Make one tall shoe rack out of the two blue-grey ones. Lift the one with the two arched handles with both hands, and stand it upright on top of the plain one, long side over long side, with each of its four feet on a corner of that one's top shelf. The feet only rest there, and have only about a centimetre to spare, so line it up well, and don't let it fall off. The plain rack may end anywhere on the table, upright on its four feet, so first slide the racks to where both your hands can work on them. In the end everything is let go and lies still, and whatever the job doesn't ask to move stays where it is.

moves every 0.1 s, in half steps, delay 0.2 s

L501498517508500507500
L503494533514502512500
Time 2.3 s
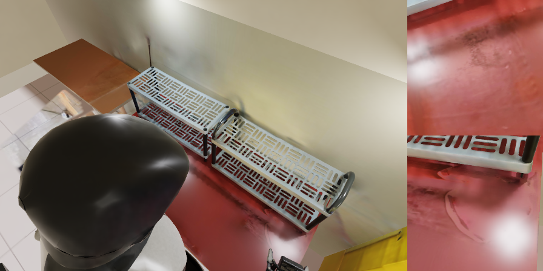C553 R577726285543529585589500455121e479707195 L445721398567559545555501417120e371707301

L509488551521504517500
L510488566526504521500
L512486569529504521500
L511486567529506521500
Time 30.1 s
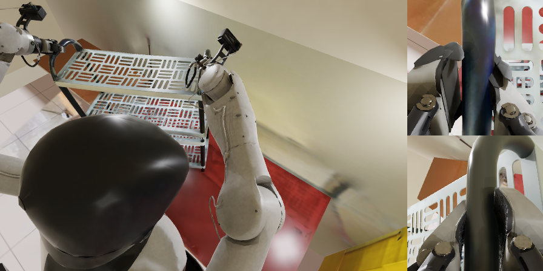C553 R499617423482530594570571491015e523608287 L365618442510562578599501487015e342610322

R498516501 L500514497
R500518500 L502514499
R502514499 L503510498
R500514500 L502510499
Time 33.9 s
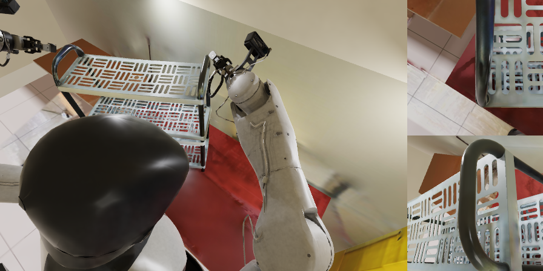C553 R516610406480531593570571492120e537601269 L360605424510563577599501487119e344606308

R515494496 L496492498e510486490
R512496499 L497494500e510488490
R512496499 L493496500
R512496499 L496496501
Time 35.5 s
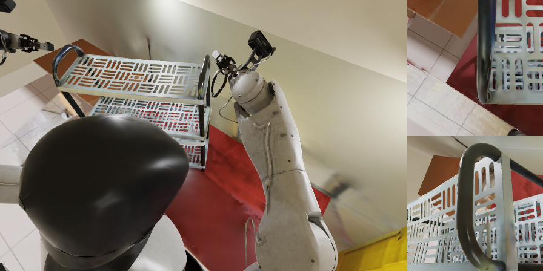C553 R518608404481531593570571491120e538601268 L359603423510562578599501487119e345604307

hold
hold
hold
hold
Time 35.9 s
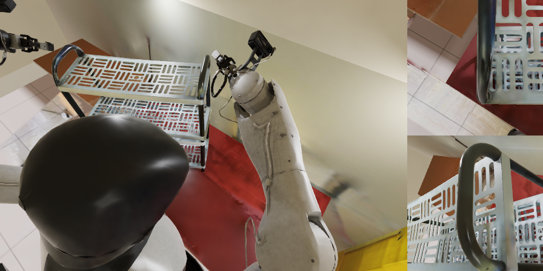C553 R518608404481531593570571491120e538601268 L359603423510562578599501487119e345604307

hold
hold
hold
hold
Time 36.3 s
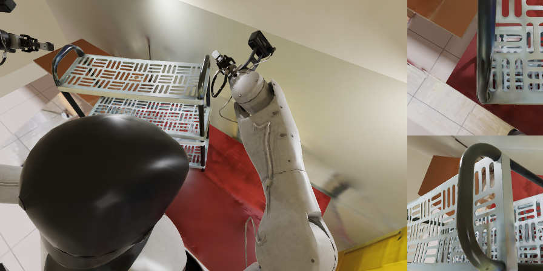C553 R518608404481531593570571491120e538601268 L359603423510562578599501487119e345604307

done
